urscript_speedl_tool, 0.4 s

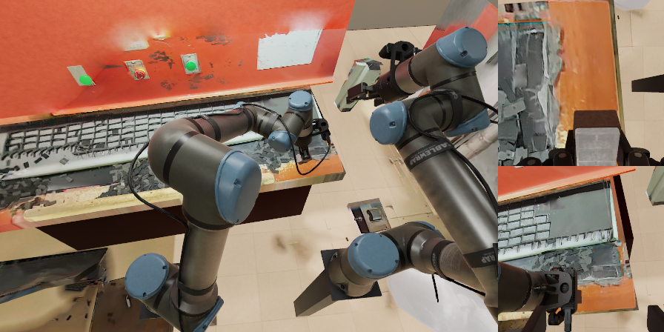R 326 557 600, -22 85 47, 97 20 9, 88. L 209 872 629, 21 98 1, 10 -1 -99, 36. Camera 967, -1 83 56, 100 1 0

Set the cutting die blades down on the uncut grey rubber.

speedl(in_tool([-0.008, -0.026, 0.051, 0.26, 0.01, 0.18]), a=5) # right
rq_move(0) # right
speedl(in_tool([-0.016, -0.021, -0.049, 0.00, 0.31, 0.00]), a=5) # left
rq_move(255) # left
